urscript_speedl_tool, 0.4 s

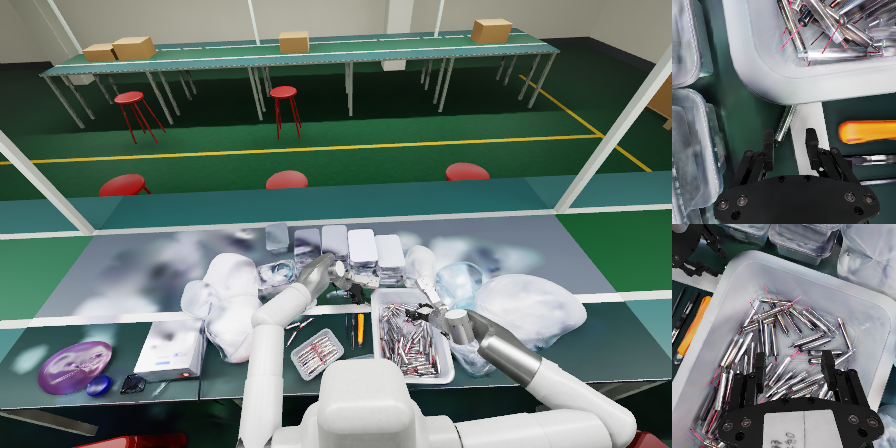R 258 971 494, -25 75 61, 93 0 37, 50. L 76 1098 617, 49 87 4, -13 12 -98, 29. Camera 1161, -2 72 69, 100 3 0

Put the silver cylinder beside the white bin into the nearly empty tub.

speedl(in_tool([0.000, 0.000, 0.000, 0.00, 0.00, 0.00]), a=5) # right
rq_move(74) # right
speedl(in_tool([-0.002, 0.003, 0.079, 0.03, 0.05, 0.10]), a=5) # left
rq_move(149) # left
